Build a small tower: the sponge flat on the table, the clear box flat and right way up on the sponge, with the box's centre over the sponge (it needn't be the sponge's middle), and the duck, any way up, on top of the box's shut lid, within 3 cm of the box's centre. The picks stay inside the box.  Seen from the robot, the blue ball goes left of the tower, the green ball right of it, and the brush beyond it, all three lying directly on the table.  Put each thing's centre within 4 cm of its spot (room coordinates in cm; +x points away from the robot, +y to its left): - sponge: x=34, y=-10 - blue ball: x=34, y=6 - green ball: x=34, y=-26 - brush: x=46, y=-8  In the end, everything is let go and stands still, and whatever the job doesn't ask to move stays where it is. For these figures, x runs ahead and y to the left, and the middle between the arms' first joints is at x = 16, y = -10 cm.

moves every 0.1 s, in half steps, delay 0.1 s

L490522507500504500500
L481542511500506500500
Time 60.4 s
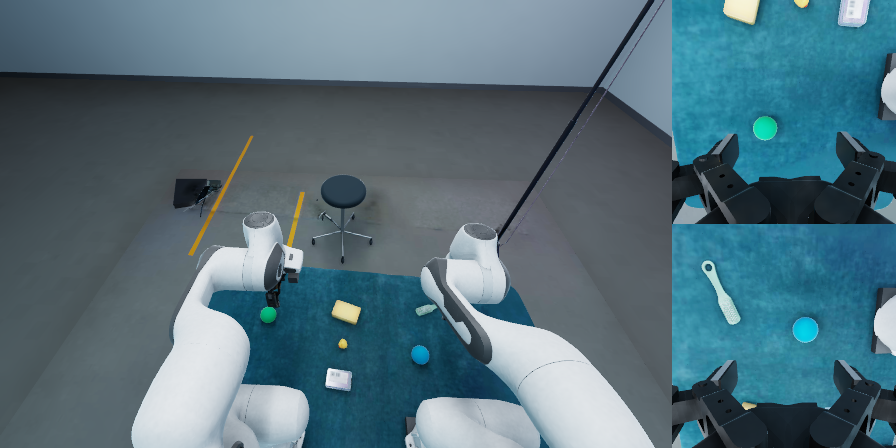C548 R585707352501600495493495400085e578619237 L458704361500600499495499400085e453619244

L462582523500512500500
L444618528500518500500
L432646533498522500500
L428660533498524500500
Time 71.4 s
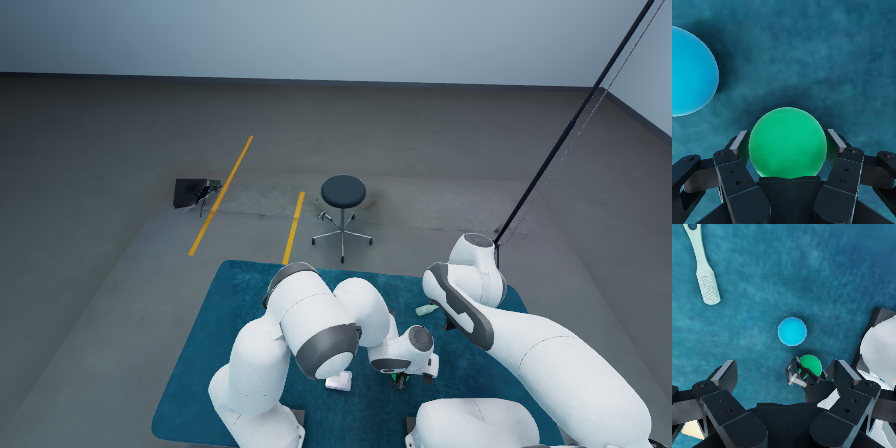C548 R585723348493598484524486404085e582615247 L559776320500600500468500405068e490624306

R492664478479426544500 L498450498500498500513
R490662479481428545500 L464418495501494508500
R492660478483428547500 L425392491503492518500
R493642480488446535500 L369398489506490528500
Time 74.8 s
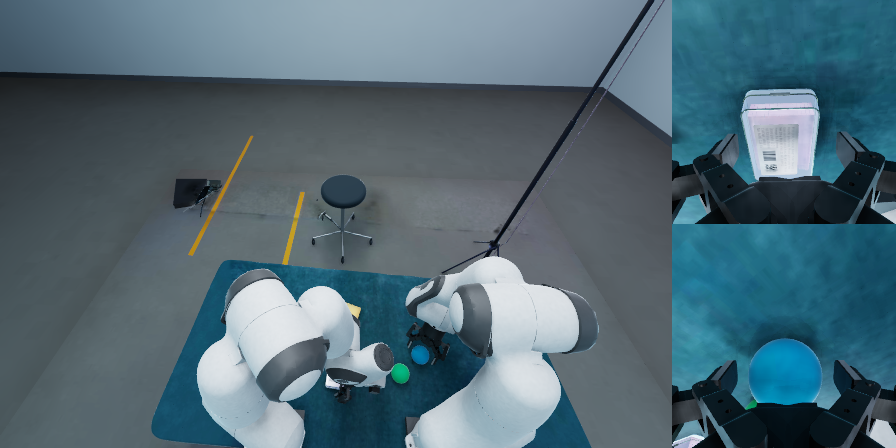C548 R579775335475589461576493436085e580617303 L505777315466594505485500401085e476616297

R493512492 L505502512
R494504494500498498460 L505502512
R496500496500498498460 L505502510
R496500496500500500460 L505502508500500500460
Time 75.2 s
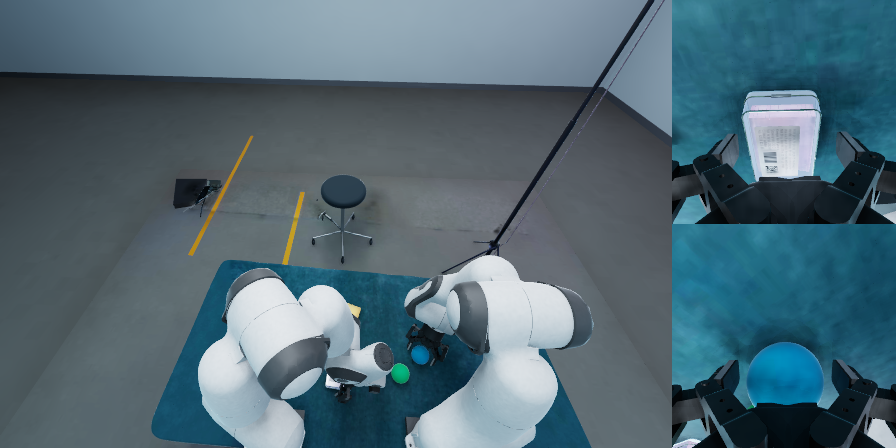C548 R579776335476589461577493436077e579617304 L505778315466594505485500401085e476616298

R498500496500500498460 L502500504500500500460
R498468496500500498460 L502500500500500502460
R498438496500500500460 L502498498500502502460
R498400494498500500460 L502476498500502502460
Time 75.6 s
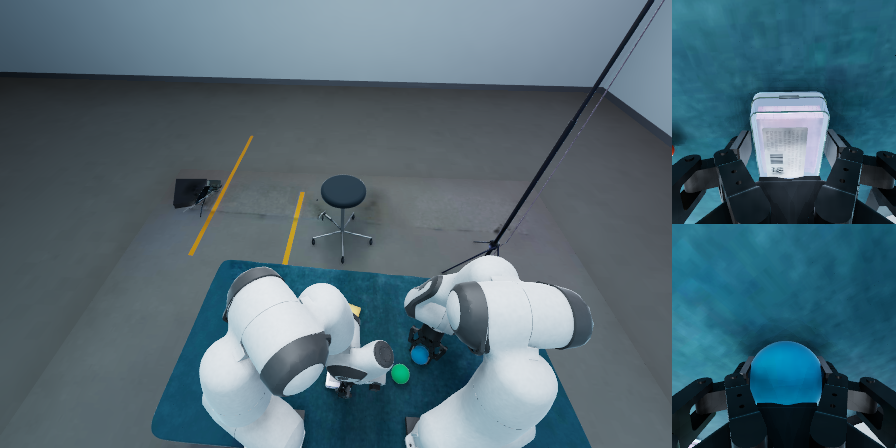C548 R579776335476589461577493436050e579617302 L505778316466594505486500401059e476616298

R497366490498500500460 L500454498500502502460
R499386488500502500460 L498454498500502502460
R501418486 L494458502504504502460
R505454480 L490466503506504502490
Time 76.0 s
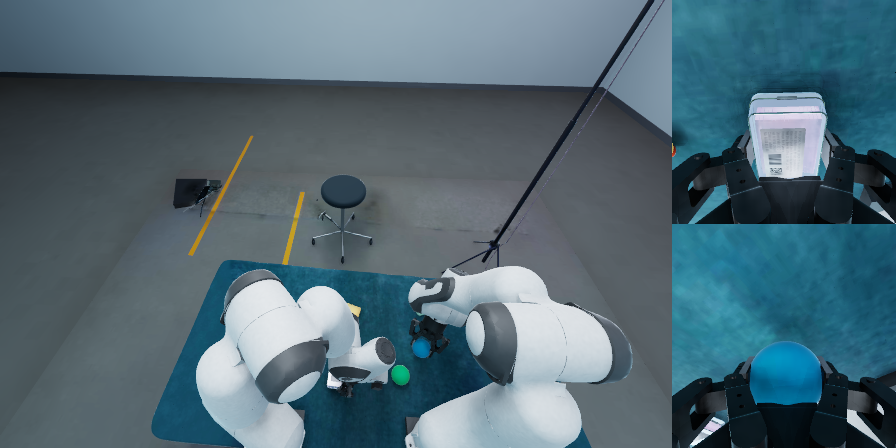C548 R578763337476589461577494437050e583613290 L507776316466594502487498401054e476615296

R508478473 L484476499504504504490
R510488473494502496490 L484480495
R509492481 L484482495
R505492490 L488484497
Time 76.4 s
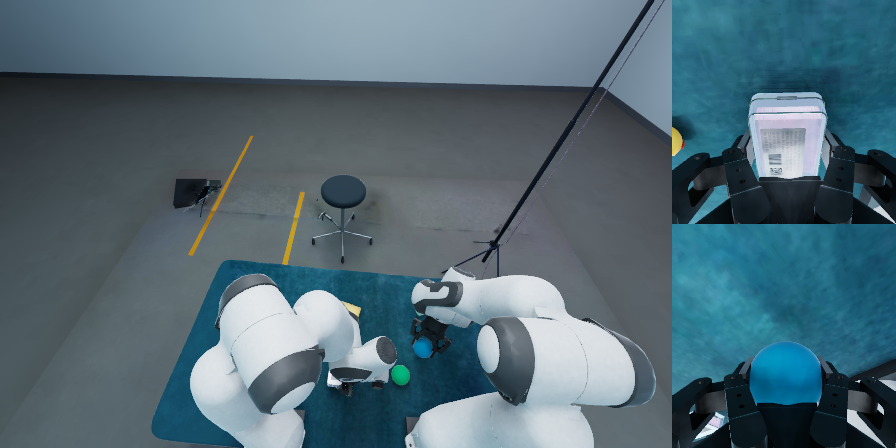C548 R578759335476589461577493436050e584612284 L507774316466594503487499401054e474614293

R502492498 L492488501
R500494502 L496492502
L498496502
hold
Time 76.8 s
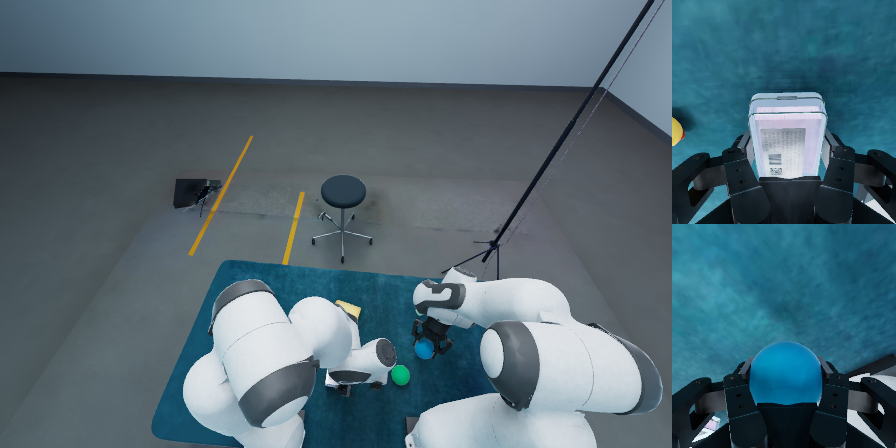C548 R579758334476589461576492436050e585611282 L505772316465594505485500401054e472613289

hold
L502504498
L502504498
L502504498
L502504498
L502504498
L502504498
L502504498
L502504498
L502504498
L504502500
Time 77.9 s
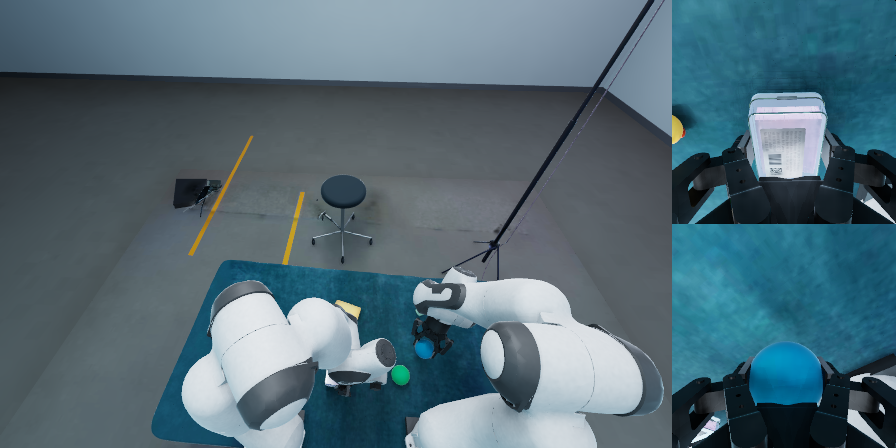C548 R578758334476589461576493436050e585611281 L505772316465594506485500401054e472613289

L504502502
L504500502
L504500504
L504500502
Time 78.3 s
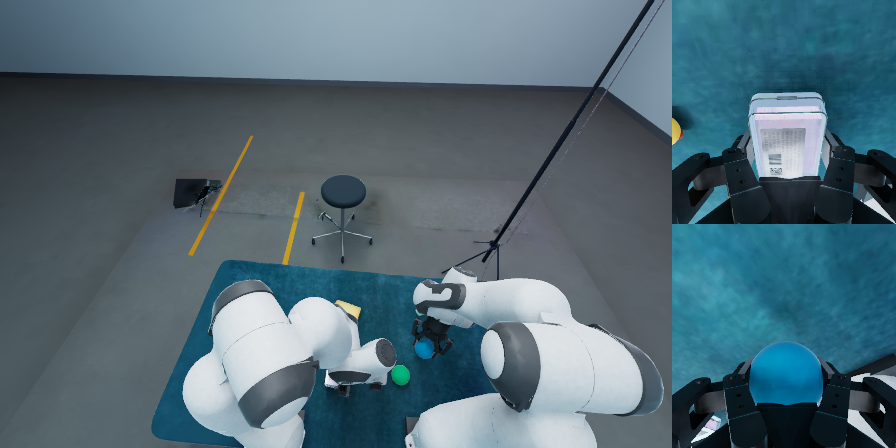C548 R578758334476589461576493436050e585611281 L505772316465594505485500401054e472613289

hold
hold
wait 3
L498472502
L498444502
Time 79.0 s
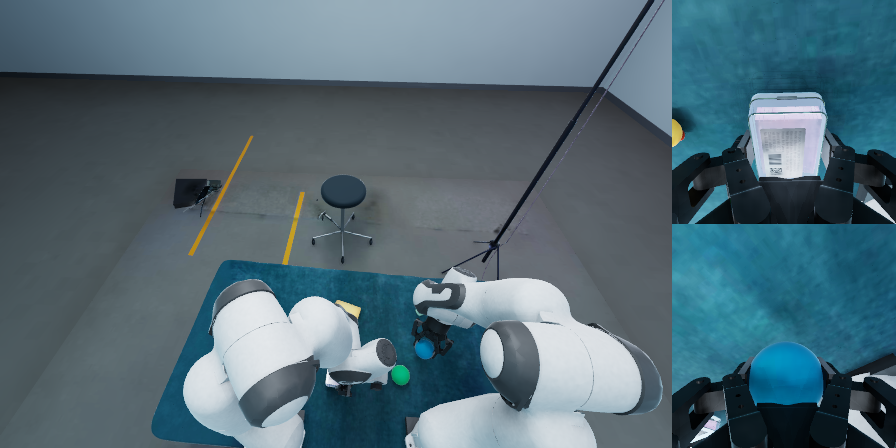C548 R579758334476589461576492436050e584611282 L506772316465594505486500401054e472613288

R476502500 L476404530
R450502496 L452372558506504500490
R401504491 L417382598510506497490
R361506486 L387404624510504495490
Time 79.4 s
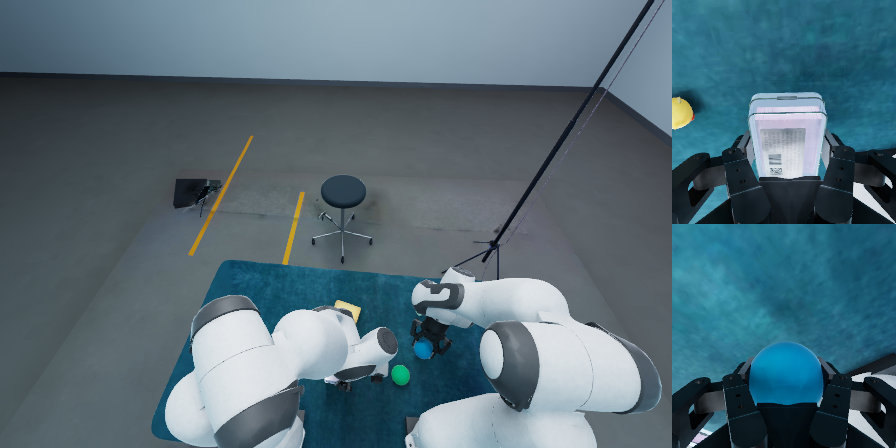C548 R578758334476589460577492436050e584611282 L505765317464593501488496401054e467612281

R332510480 L361442634508504497490
R322512477 L345472639
R322514475 L345490637
R326514476 L355500635
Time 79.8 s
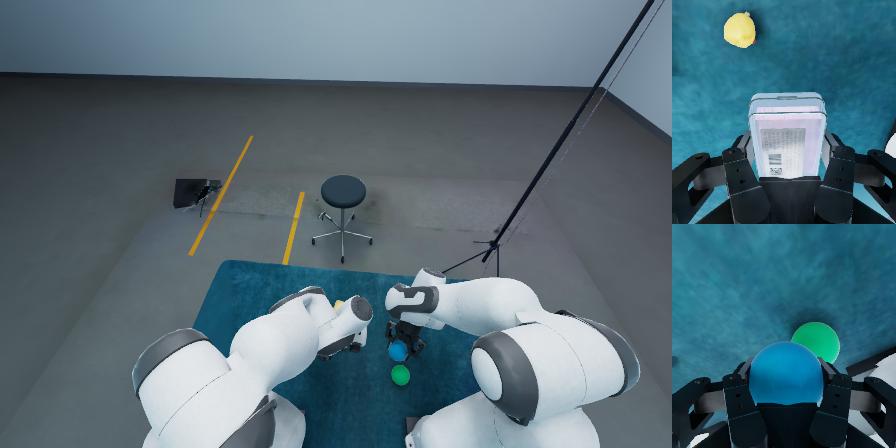C548 R552758332476588459578492438050e579611282 L487753340465594505487500401054e457611270

R328516478504504498490 L352502619
R328516484 L349502607
R327516488 L335500578
R323518491502506498490 L325498553
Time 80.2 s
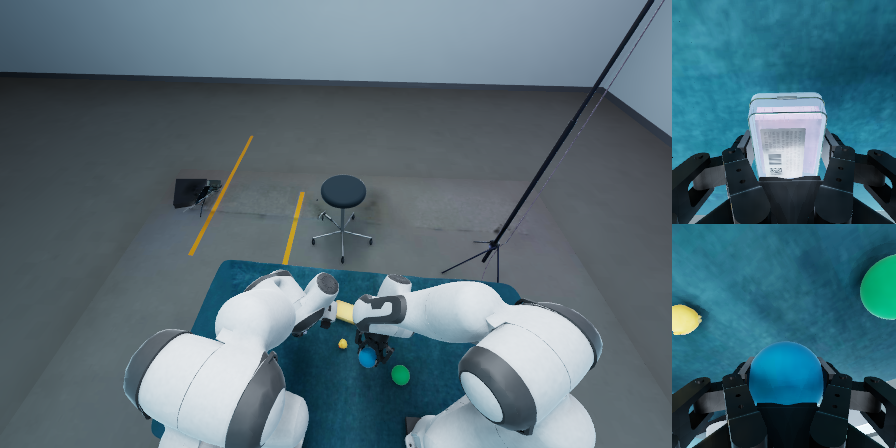C548 R526759327477588459578492438050e572612284 L464752357465593505487501401054e457611275

R323522493502506498490 L319496519
R321526493502506500490 L317492493
R325540492502506500490 L319490471
R327552492502506500490 L324486454
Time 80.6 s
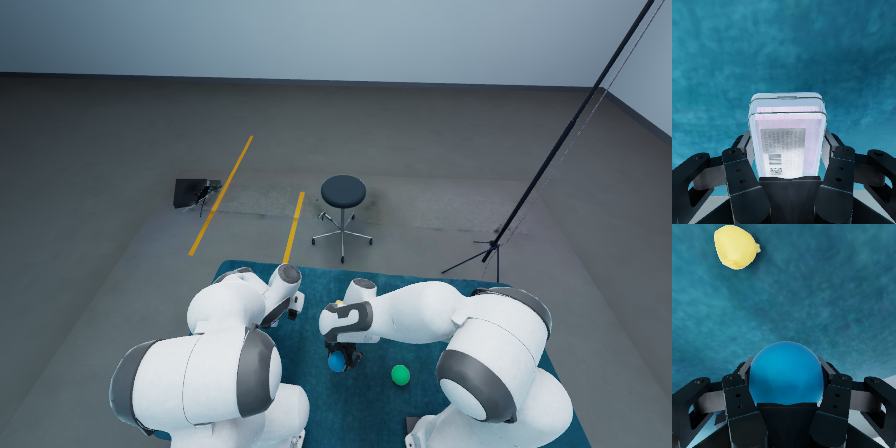C548 R500760324477589460578492438050e562615290 L436751362464593504487499401054e454611277

R363568496500506500490 L352484452504504498490
R394578502500508500490 L378482454504504498490
R436574507500508500490 L430484471504506498490
R465564511500508500490 L469488482504508500490
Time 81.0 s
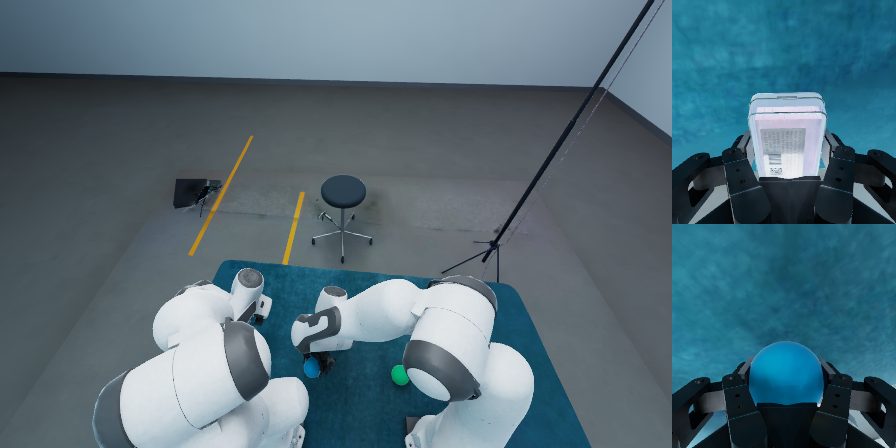C548 R481768322478589459579492439050e550621298 L412750356465594502489498401054e452611275

R479546512502508502490 L495492492506508500490
R485530509504506504490 L504492496506508500490e498502472
R485514509504504504490 L504494494504506500490e498502472
R486504507504502504490 L506494494504504500490
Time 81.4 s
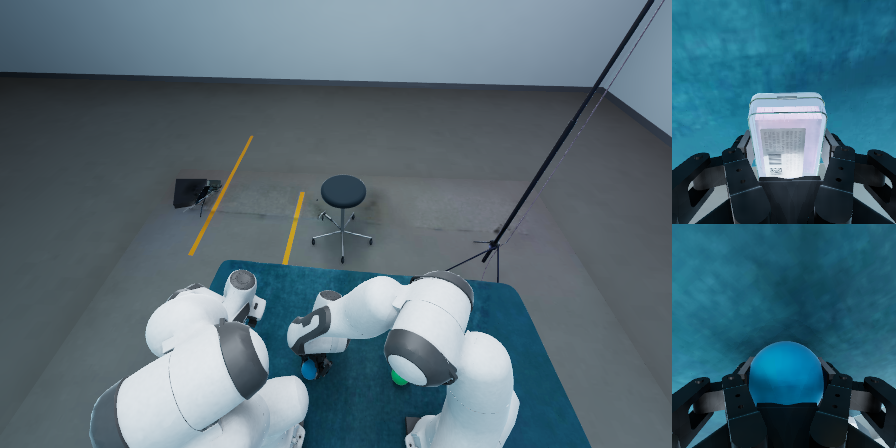C548 R479775322478588459577490437050e545625304 L409750355465594503487498401054e451611274

R486500507504502504490 L508492495
R488500505504502504490 L508494497
R490502505504502504536 L504496498
R492504505504502504536
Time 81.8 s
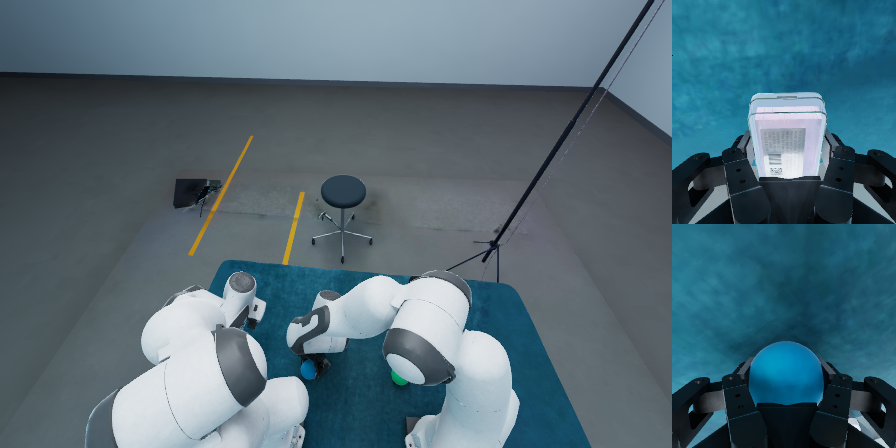C548 R479776322478588459577490437050e545626304 L410749354466594505486500401054e451611272

R492504503504502504536
R496502502502502502528
R507480518502502502519
R516456533502502502510
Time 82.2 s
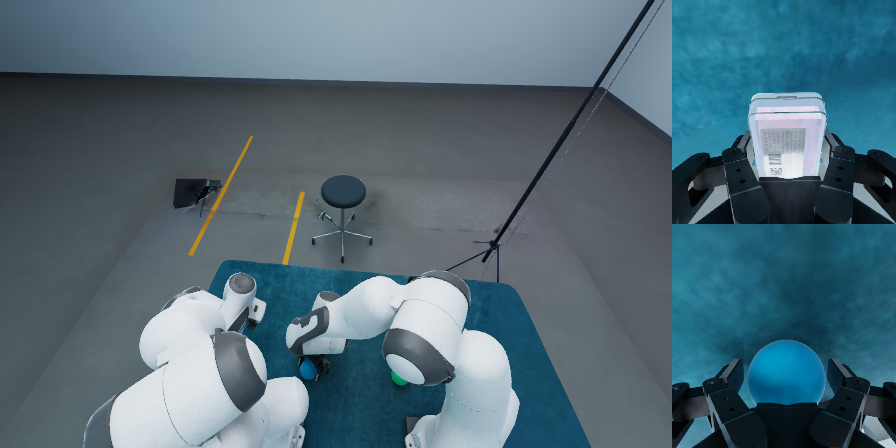C548 R478776323477589460577491437079e545626304 L410749354466594506486501401054e451611270

R539442567503524486500
R561430594506546468500
R578434611507564453500
R584442614506576447500
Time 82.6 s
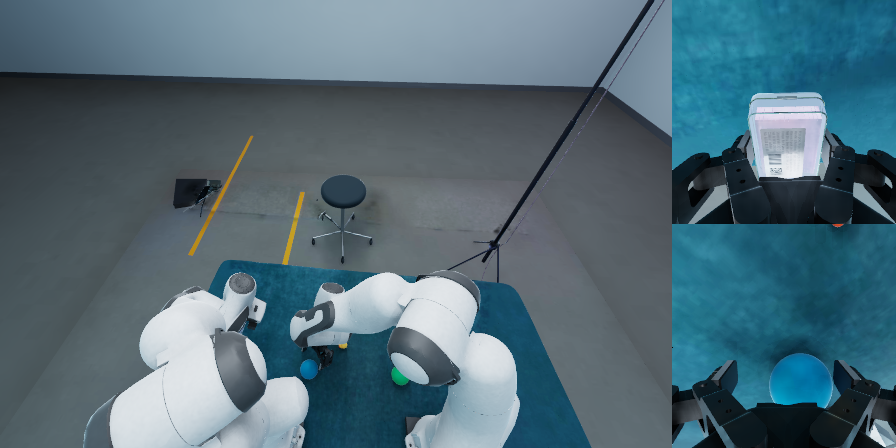C548 R482772334479592466567488426085e547624303 L410749354466594506486501401054e451611270

R584456612510582447500
R584468610512584447500
R582478610515586451500
R582482612519588453500
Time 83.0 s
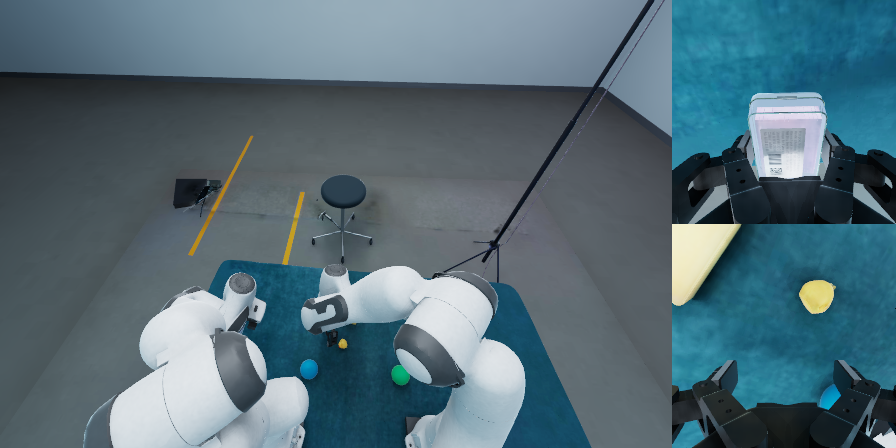C548 R494767353491597479528482406085e551622302 L410749354466594506486501401054e451611270

R582490616521590456500
R583498618525590458500
R571522599520570467500 Le490500497
R560542582516552475500 Le490502495
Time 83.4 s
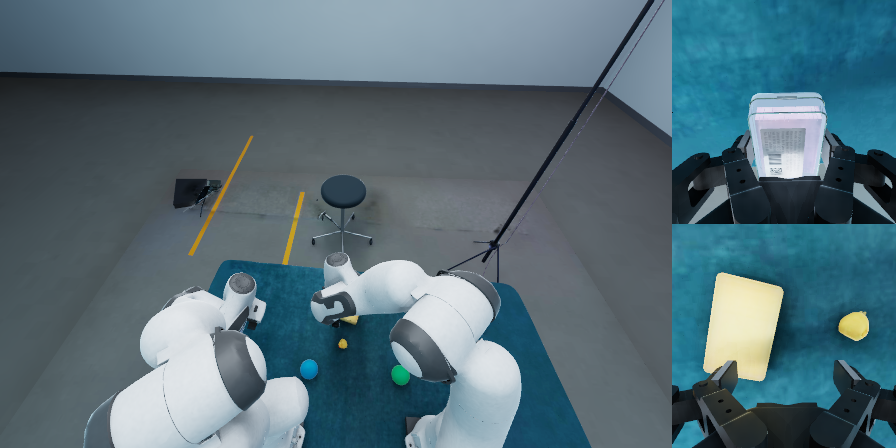C548 R506765371504600491481492402085e550623304 L410749354466594505485500401054e451611271

R538538549509530483500
R520526531507516487500
R507510518505508492500
R503500512506506494500
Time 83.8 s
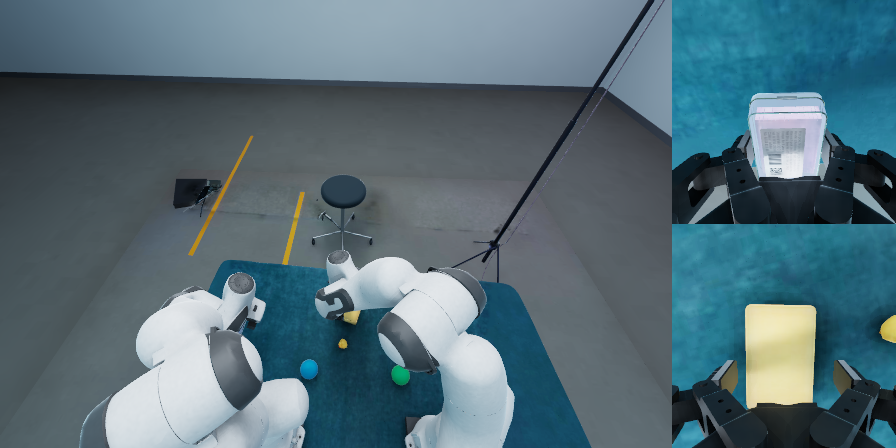C548 R512770378509599493466497406085e546627307 L410749354466594506485501401054e450611271

R503494510506504496500
R507494508506504496500
R506496506
R506496504
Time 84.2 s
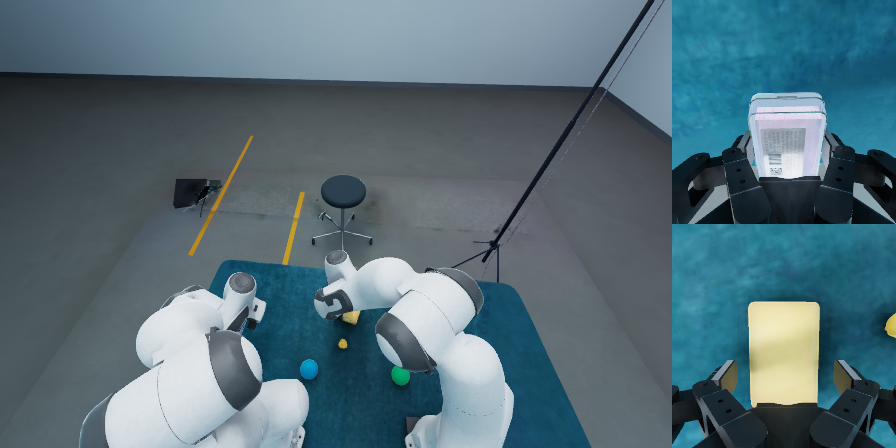C548 R512770379511599495464499407085e546627308 L410749354466594505486500401054e450611271

R504498500
hold
hold
hold
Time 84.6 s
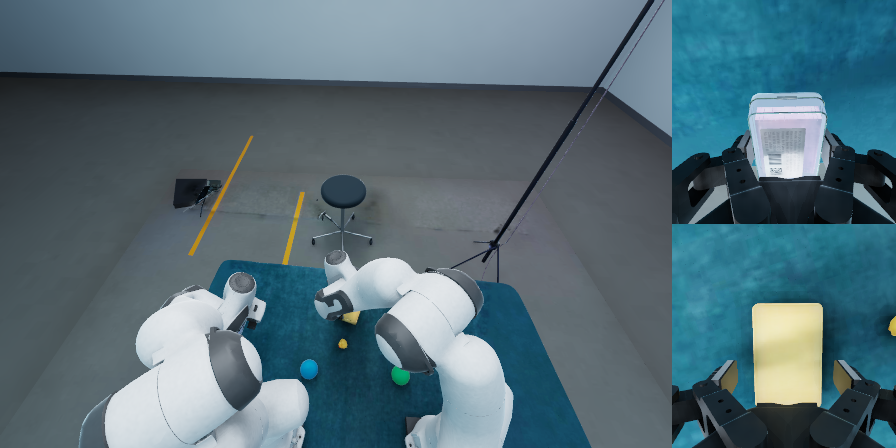C548 R512770380512599496463500407085e545627307 L410749354466594505486500401054e450611271

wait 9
R504516496
R506536494
R508546493
R506552496
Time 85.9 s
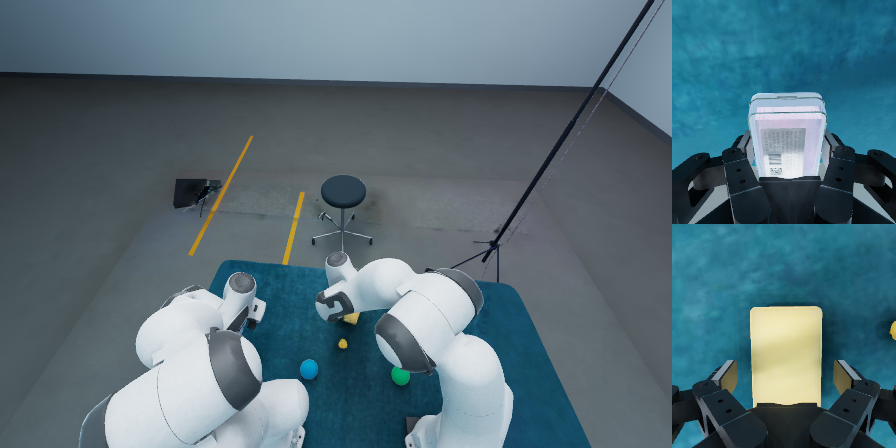C548 R513772379512599496463501407085e545627307 L410749354466594505486500401054e450611271

R500546500
R496540502
R494528504
R492520507
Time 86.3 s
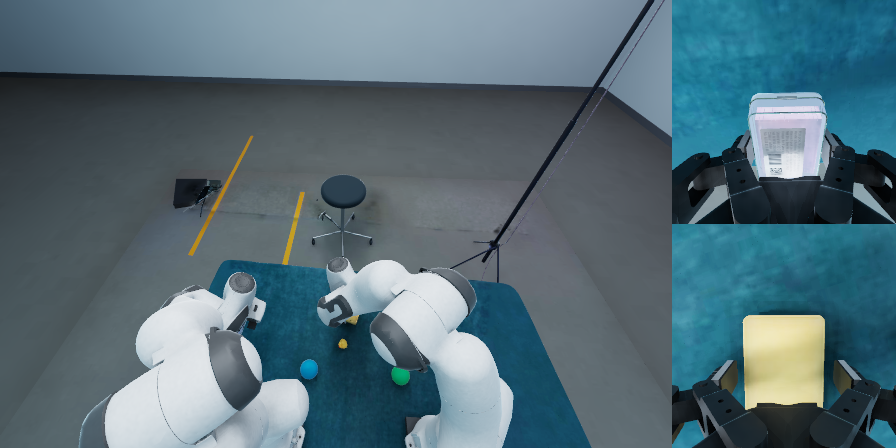C548 R515776378513599497464502407085e543629309 L410749354466594505486500401054e450611271

R492512507496500502460
R490508507496500502460
R490508507496500502460
R490508507496500502460
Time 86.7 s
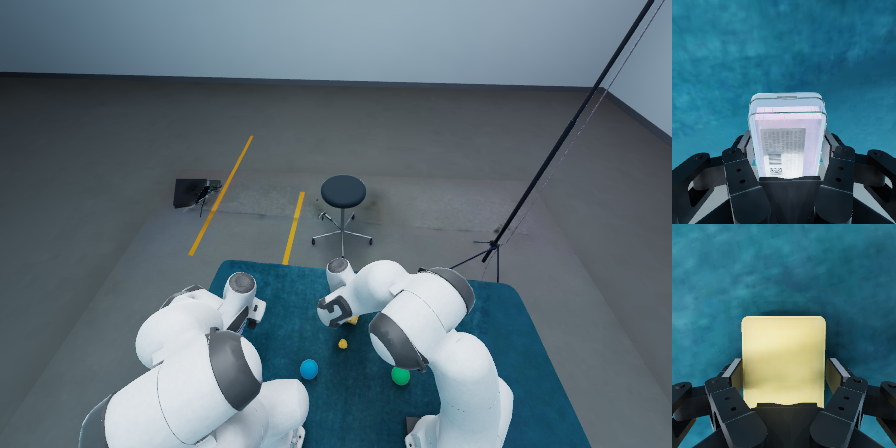C548 R515777378513599497464502407067e543629309 L410749354466594505486500401054e450611271

R490478507496500502460
R492448507496500502460
R492410505496500502460
R498376500494500502460
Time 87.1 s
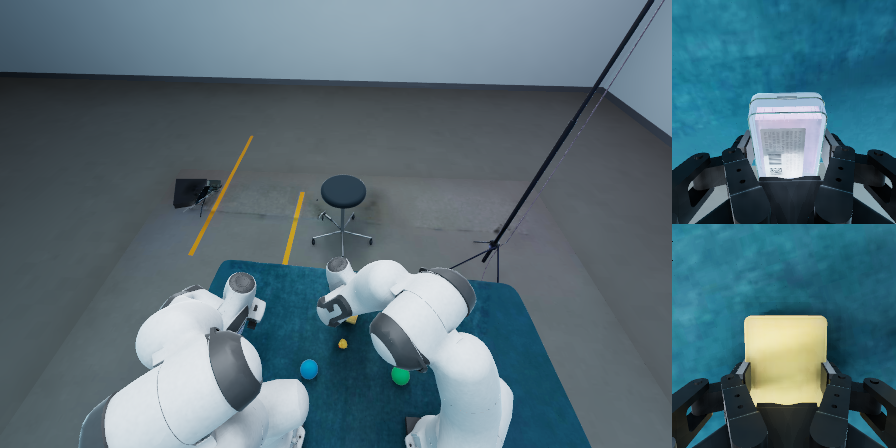C548 R514775379512599497464502407055e544628308 L410749354466594505486500401054e450611271

R504396498
R508428495
R510464493
R513490489496500494490
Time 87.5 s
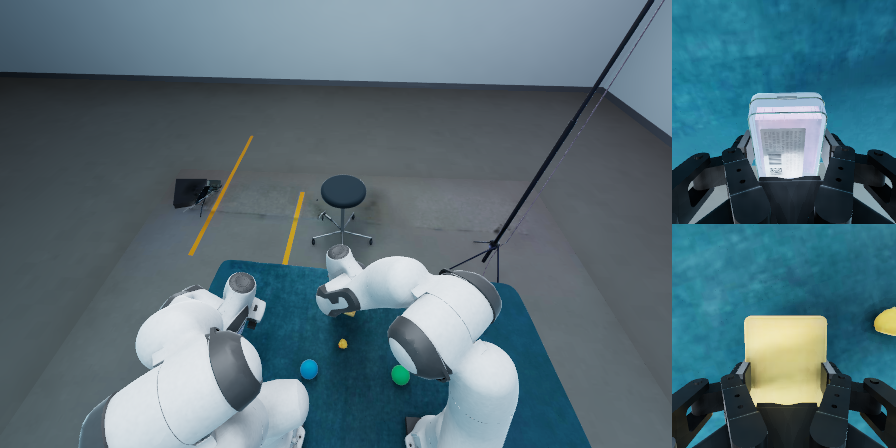C548 R512761380509600497464501407055e550623303 L410749354466594505486500401054e450611271

R513500489496500494490
R511500491
R506498498
R502496500
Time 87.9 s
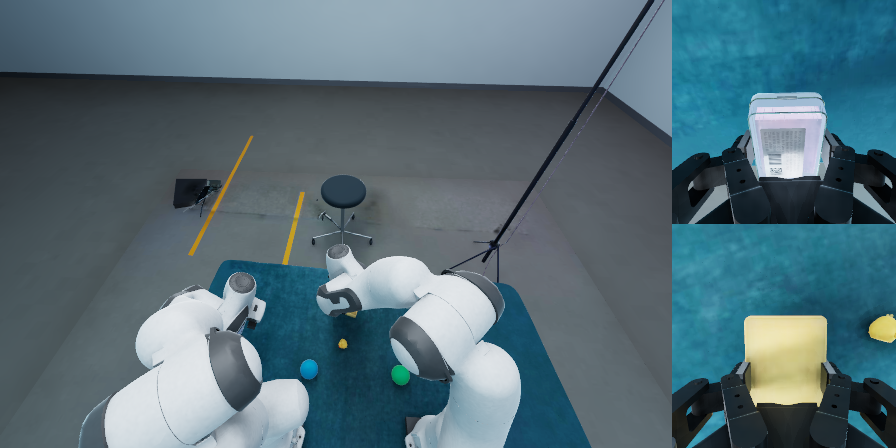C548 R514761379511599495465500406055e551622303 L409749354466594505486500401054e450611271

R500496502
R498496502
R496496500
R496496500
R498496500
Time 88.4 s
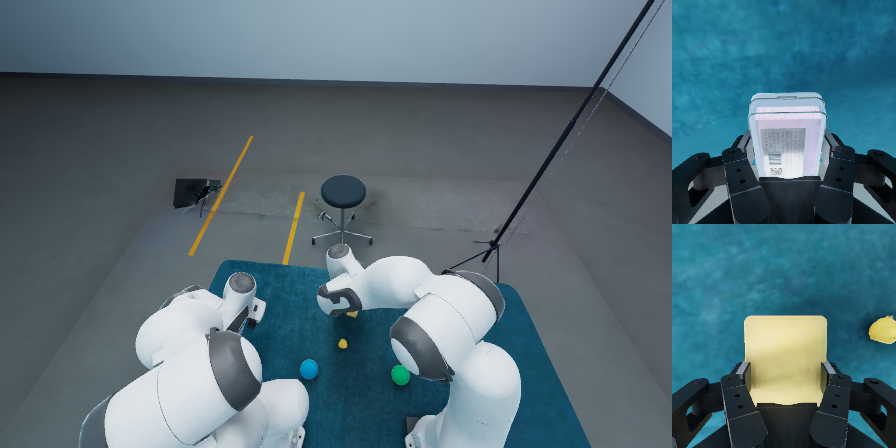C548 R514761379512599495464500407055e551622303 L410749354466594505486500401054e450611271

hold
hold
hold
hold
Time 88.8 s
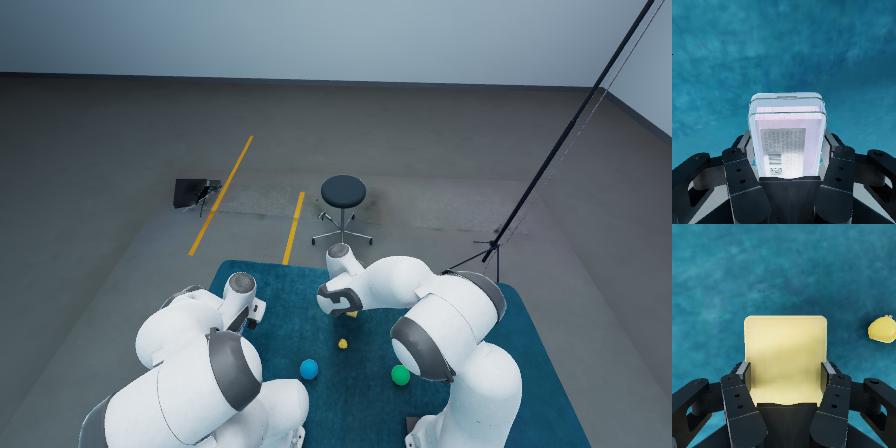C548 R514760379511599495464500407055e551622303 L410749354466594505486500401054e450611271

hold
R502500476500496500490
R505500452500494500490
R509498405500486500490
R513494369500482502490
R515490341502476504490
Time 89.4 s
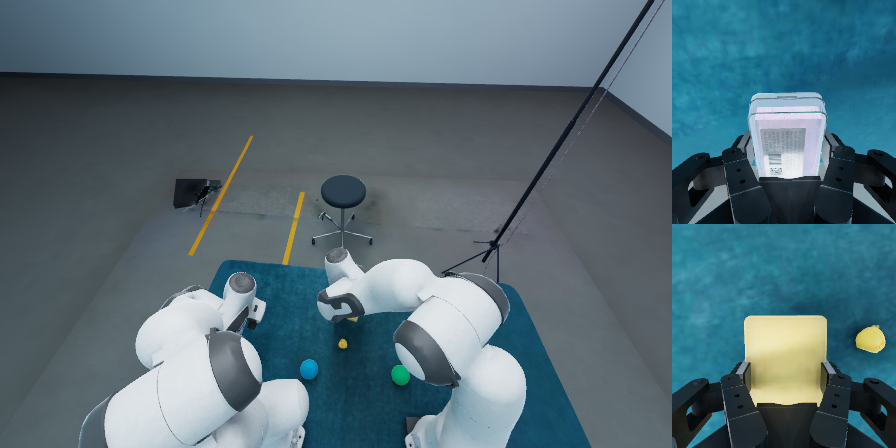C548 R514761372514599494468499405055e553620300 L410749354466594505486500401054e450611270

R514488327505474508490
R515496320505474510490
R517504318505474510490
R518532332503474510490
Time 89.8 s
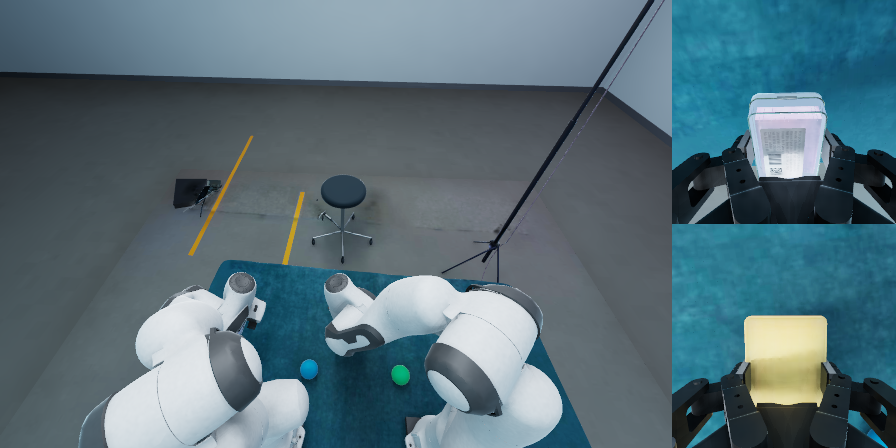C548 R516761348516599496481499402055e561615290 L410749354466594505486500401054e450611270

R515556349503474510490
R511572395503482508490
R505582435503490508490
R500572474502496506490
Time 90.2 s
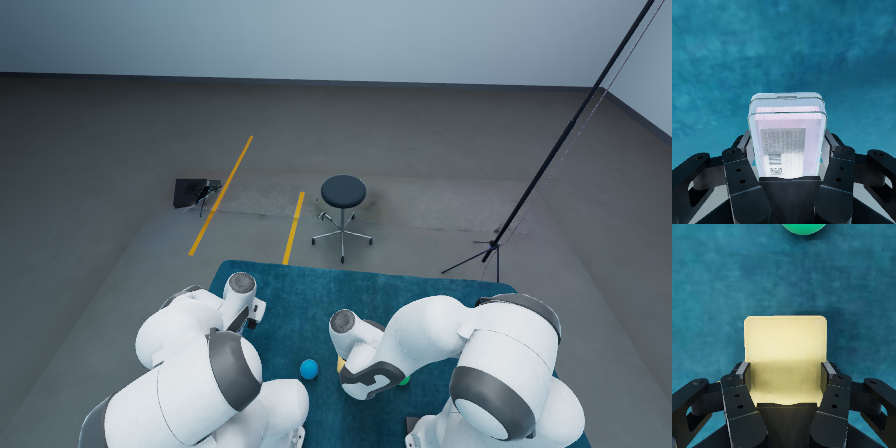C548 R519767326515599498493499400055e565613285 L410749354466594505486500401054e450611270

R496564496
R492552505
R488542507
R487530509
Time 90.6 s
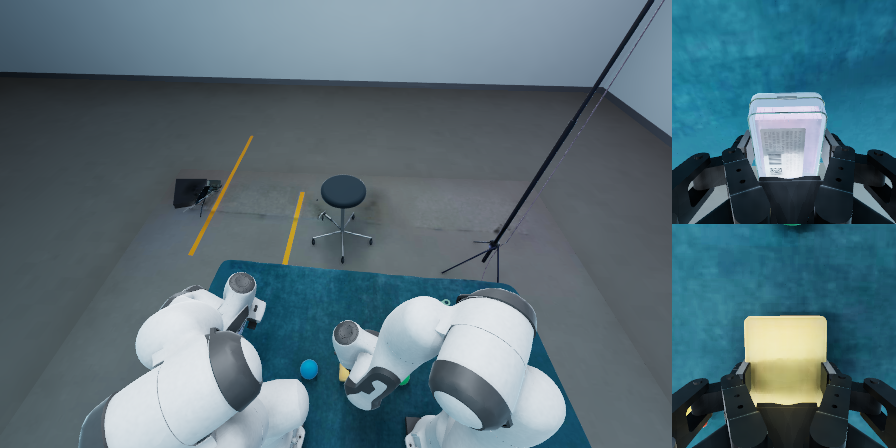C548 R521774323514599498494499400055e559615288 L410749354466594505486500401054e450611270

R485522509
R485516509
R485514509
R486514507502500504530
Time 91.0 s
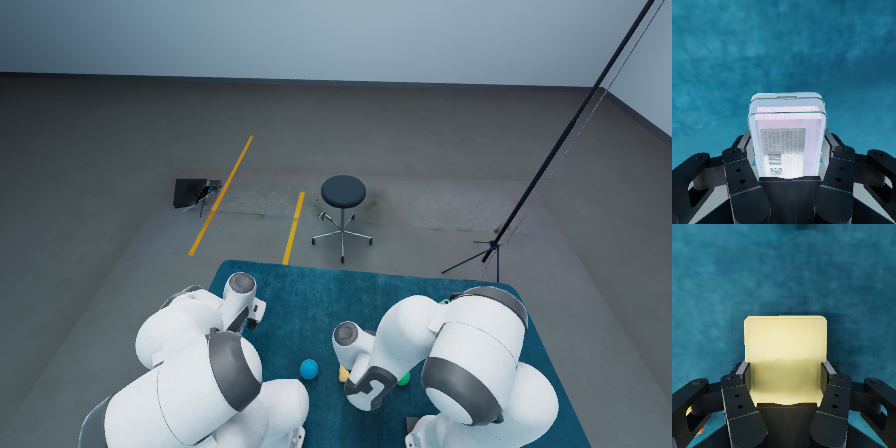C548 R521776323514599498494499400055e557616289 L410749354466594505486500401054e450611270

R486516507502500504530
R486492507502500504530
R488466505502500502523
R491416509500500502514
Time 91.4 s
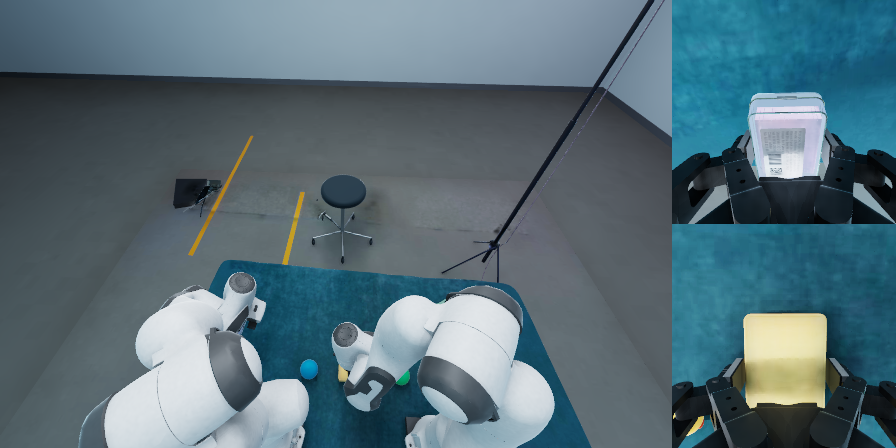C548 R519777323513599499494500400075e557616289 L410749354466594505486500401054e450611270

R497374508500500502506
R534350524500500504500
R571344535501500508500
R616362546499498512500
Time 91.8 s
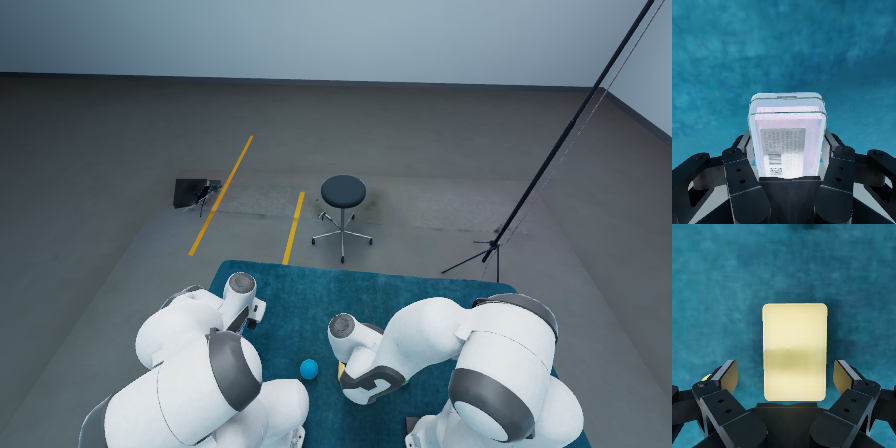C548 R517764327513599500493501400085e568613283 L410749354466594505486500401054e450611270

R646386550497498512500
R662410547497498514500
R661426543497496514500
R653434537497494514500
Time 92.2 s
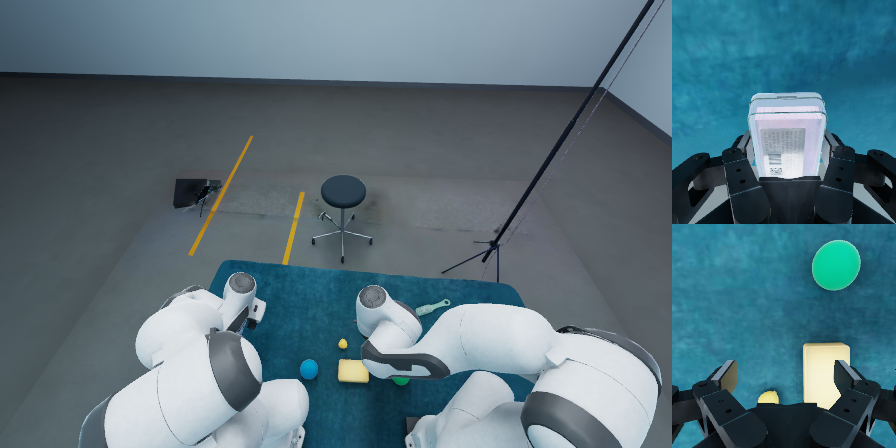C548 R536748340508600500492501400085e590612270 L410749354466594505486500401054e450611270

R645438536497494514500
R620448526497494512500
R600456519497494512500
R558470504497492508500
